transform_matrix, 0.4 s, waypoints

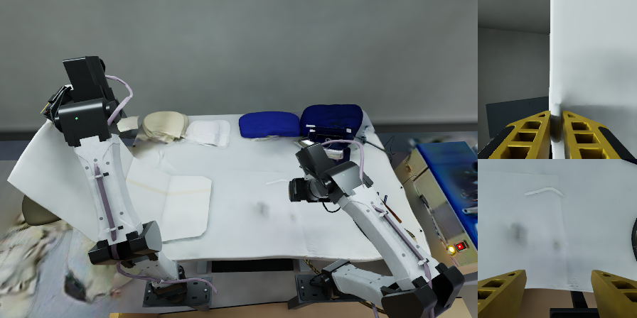R 236 -163 209, 36 -1 -93, 0 -100 1, 60. L 310 456 478, 31 88 -37, -1 -39 -92, 8. Camera -100 45 887, 56 -1 -83, -2 -100 -1
right matrix: 0.933 -0.003 0.361 0.236 0.000 -1.000 -0.008 -0.163 0.361 0.008 -0.933 0.209; gripper: 0.060
left matrix: 0.951 -0.005 0.308 0.310 -0.286 -0.385 0.877 0.456 0.114 -0.923 -0.368 0.478; gripper: 0.008

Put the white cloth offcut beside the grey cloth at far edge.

right matrix: 0.933 -0.004 0.360 0.236 -0.001 -1.000 -0.008 -0.163 0.360 0.008 -0.933 0.209
left matrix: 0.950 0.001 0.312 0.308 -0.288 -0.386 0.877 0.455 0.121 -0.923 -0.366 0.479; gripper: 0.000
